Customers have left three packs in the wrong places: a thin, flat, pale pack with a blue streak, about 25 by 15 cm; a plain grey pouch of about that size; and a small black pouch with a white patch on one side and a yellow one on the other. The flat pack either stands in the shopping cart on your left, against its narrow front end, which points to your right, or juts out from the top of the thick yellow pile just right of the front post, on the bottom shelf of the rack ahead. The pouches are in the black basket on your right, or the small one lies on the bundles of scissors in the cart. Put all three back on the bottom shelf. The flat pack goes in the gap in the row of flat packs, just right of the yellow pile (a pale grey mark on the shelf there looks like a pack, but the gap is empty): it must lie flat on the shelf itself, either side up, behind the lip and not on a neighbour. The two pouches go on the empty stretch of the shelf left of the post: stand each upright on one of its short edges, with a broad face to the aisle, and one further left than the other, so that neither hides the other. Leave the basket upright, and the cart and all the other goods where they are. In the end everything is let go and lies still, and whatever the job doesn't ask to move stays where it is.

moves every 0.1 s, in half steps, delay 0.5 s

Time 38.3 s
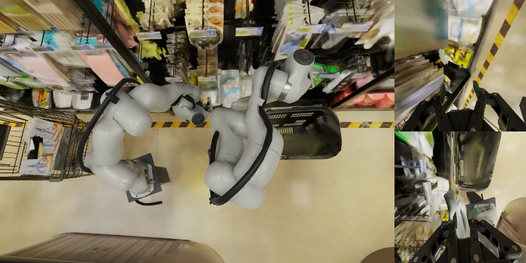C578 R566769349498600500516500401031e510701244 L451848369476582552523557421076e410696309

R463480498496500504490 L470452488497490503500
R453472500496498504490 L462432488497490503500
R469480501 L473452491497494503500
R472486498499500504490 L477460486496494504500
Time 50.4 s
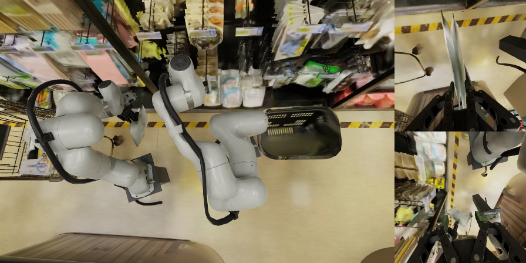C578 R457756340489599498522500403075e511714235 L366832333509593465599490500031e375674289

L487542534503464486490
L492538540502464483490
L498534548504466482490
L501530554504468482490
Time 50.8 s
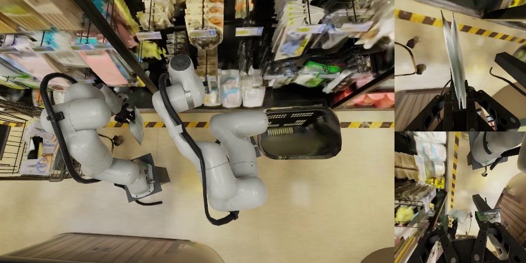C578 R457756341489599498522500403075e511714235 L357845336521593469595489530031e374682305

L507522556504468479490
L507516559505468477490e451532519
L507512559507468476490e451530514
L507508559505468477490
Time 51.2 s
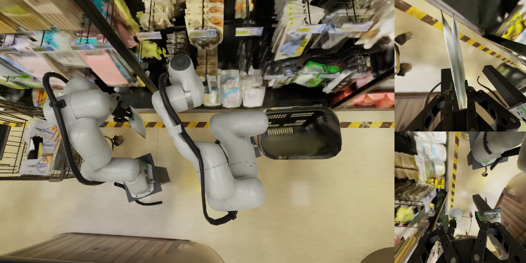C578 R457756341489599498522500403075e510715235 L352853344536591479582480554031e367691315

L511510558504468479490
L514510558504468479490
L513514553501468476490
L508518552498468476490
